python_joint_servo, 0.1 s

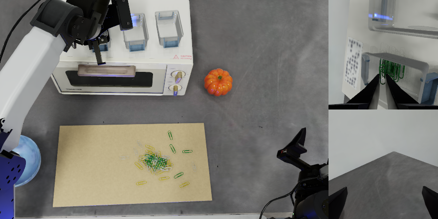R joints -35 2 10 -10 -12 18, 210 -403 197, 91 -40 -7, -41 -86 -30, 88. L joints -29 119 129 -64 -16 56, 481 100 245, 61 -3 -79, -78 -19 -60, 6. Camera -5 2 857, 41 -8 -91, -3 -100 7
right.servo_j([-0.615, 0.043, 0.180, -0.180, -0.208, 0.320])
right.gripper.move(0.088)
left.servo_j([-0.499, 2.077, 2.247, -1.118, -0.274, 0.971])
left.gripper.move(0.006)

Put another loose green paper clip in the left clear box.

left.servo_j([-0.496, 2.075, 2.242, -1.102, -0.278, 0.975])
left.gripper.move(0.000)
